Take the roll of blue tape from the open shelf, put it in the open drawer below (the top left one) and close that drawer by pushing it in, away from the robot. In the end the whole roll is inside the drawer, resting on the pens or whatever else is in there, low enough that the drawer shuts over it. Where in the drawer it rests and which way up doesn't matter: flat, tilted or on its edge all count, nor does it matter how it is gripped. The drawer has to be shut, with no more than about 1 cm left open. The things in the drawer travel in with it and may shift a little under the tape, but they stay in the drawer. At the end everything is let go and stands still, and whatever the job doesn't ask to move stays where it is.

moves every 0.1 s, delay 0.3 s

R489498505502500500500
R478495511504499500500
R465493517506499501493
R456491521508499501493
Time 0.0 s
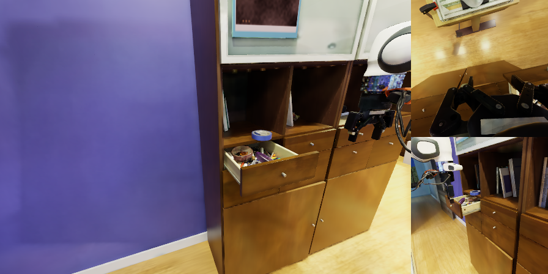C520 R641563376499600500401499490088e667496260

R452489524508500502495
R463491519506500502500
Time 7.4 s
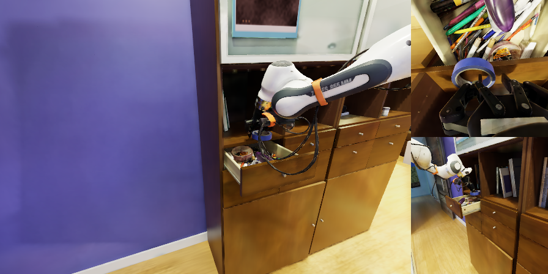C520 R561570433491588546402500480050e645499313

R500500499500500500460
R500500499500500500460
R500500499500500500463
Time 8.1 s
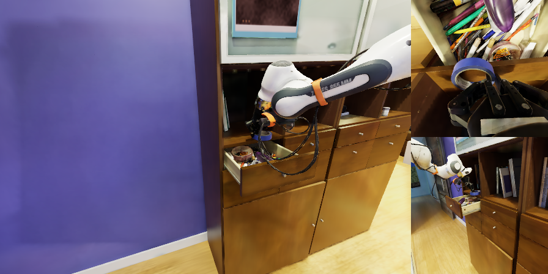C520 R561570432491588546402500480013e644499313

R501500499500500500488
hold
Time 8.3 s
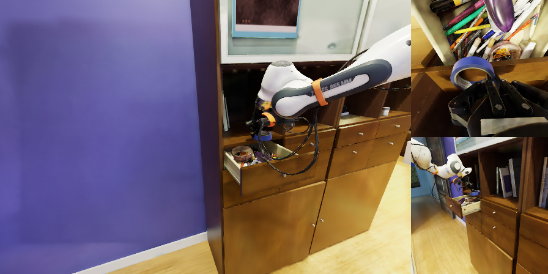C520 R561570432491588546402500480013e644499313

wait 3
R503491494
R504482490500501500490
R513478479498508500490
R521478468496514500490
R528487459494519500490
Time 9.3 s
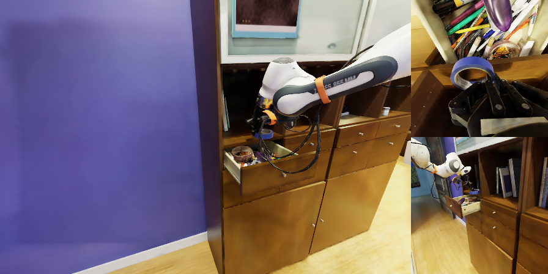C520 R563566430492588547401500484013e646497310

R522526471494517499490
R515527481495512499490
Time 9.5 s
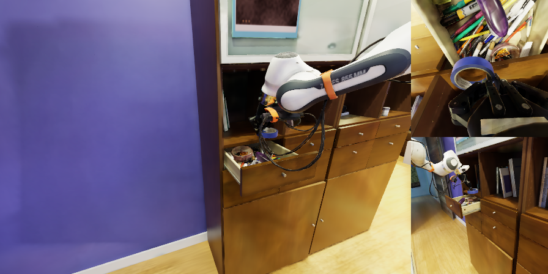C520 R567565425497589546400499494013e647496305

R510528490496508499490
R506524496498505499490
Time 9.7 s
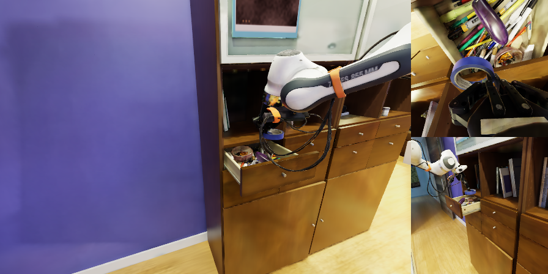C520 R570567420500590544400499503013e648495303

R502520500499504499490
R498518502
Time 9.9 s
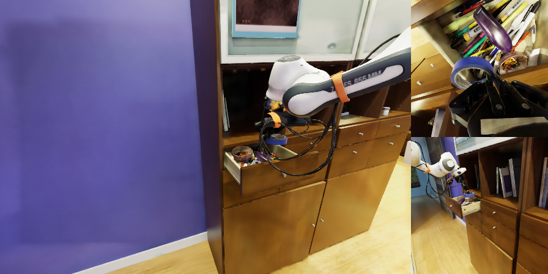C520 R572572418503591541400499508013e648495302

R496515504
R495512504
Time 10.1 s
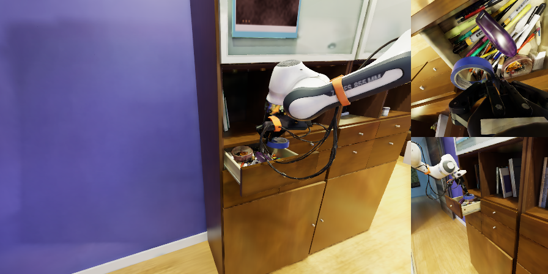C520 R573575417504591540401500510013e648495302

R496511504
R496510504501502501490
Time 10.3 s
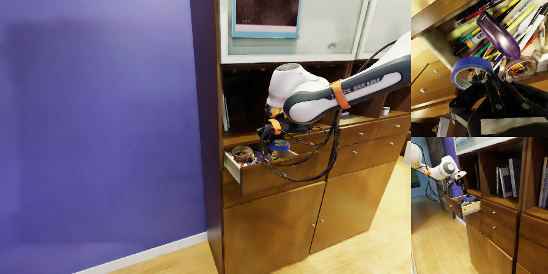C520 R574578417505591540401501511013e648495303

R496510504
R496510504
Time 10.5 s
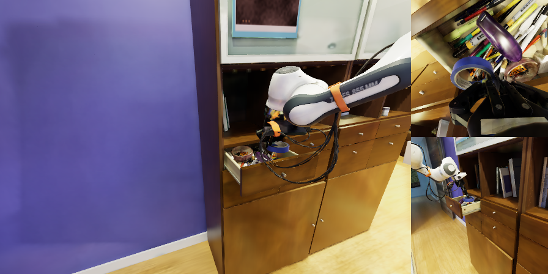C520 R574580417505592540401501511013e648495303

R495508504
R495505504
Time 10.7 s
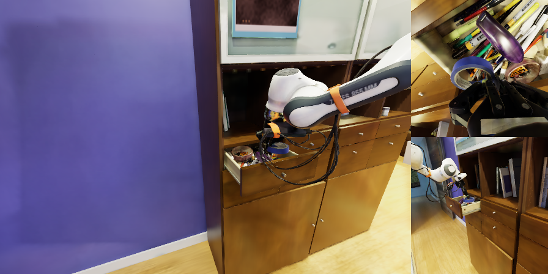C520 R574581417505591540401500512013e648495304

R495502504
R495500504
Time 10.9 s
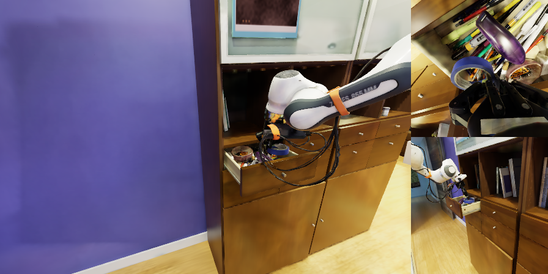C520 R574583417505591540401500512013e647495304

R495500504
R496500503
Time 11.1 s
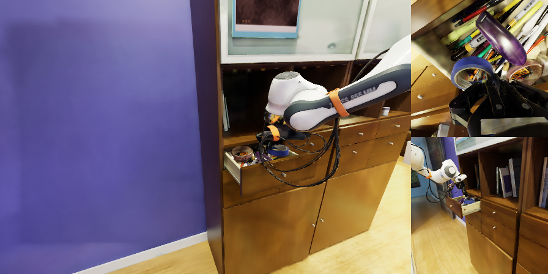C520 R574583417505591540401500513013e647495304

R496500503
R497499503
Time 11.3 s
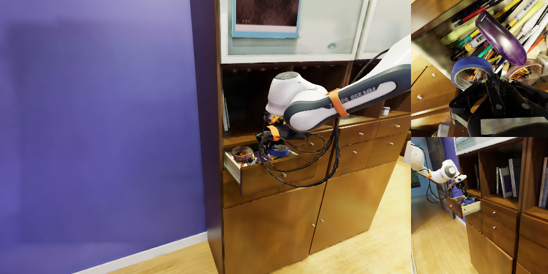C520 R573583417505591541401500513013e647496304

R498498503
R499499502
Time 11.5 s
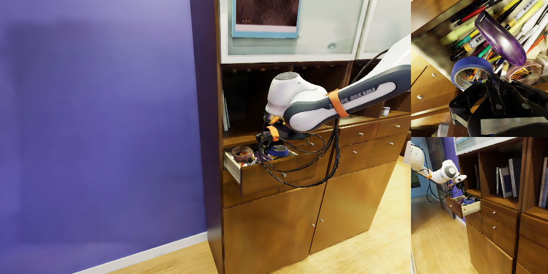C520 R573583417505591541401500513013e647496305

hold
hold
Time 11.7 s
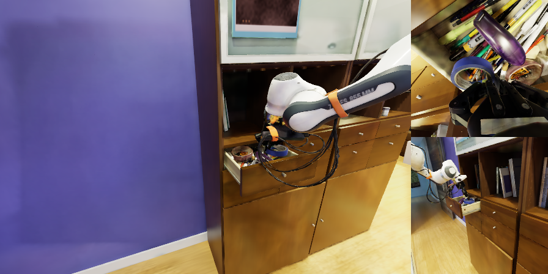C520 R573583418505591541401499513013e647496305

hold
hold
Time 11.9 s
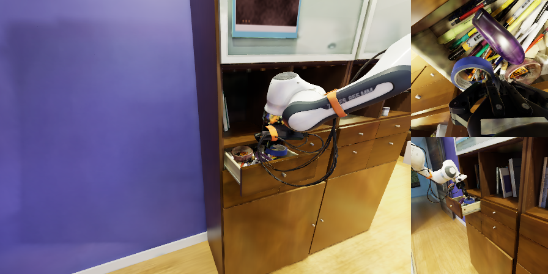C520 R572583418505591541401499513013e647496305

hold
R501502500
R501505501
R501507501
R501509502
R501510502
R500509503
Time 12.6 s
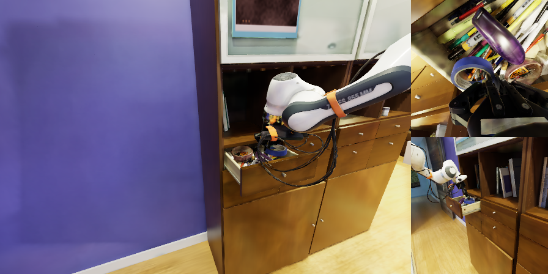C520 R572584418505591541401500513013e647496306

R500509503
R500509504
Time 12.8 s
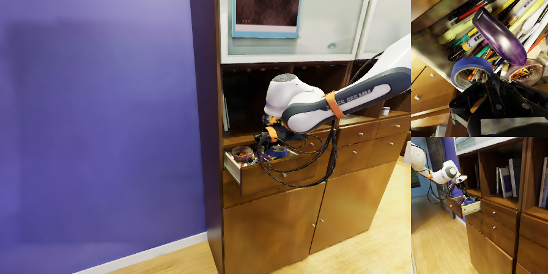C520 R573585419506591540401500513013e646496306

R500509504
R500509503
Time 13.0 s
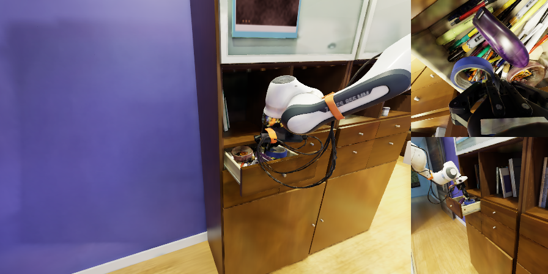C520 R573587419506591540401501513013e646497307

R500510502
R500509501
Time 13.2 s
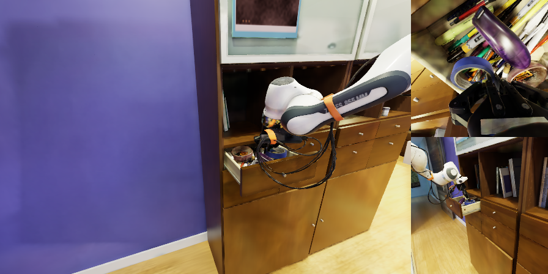C520 R573588419506591540401501513013e646497308

R500500500500500500490
R500500500
